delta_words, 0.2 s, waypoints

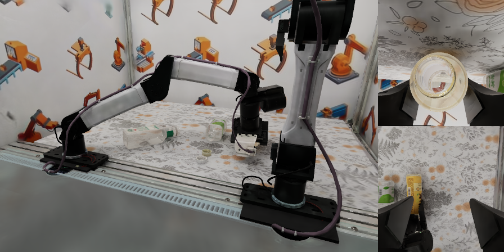R 353 57 813, 25 69 68, 94 0 -34, 94. L 219 329 791, 18 91 38, -95 6 30, 61. Camera 358, 0 34 94, 100 0 0

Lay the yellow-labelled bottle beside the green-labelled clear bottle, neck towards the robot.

R up 2 near 1 ccw 1 close 1 L left 16 down 8 near 1 tipleft 5 close 3
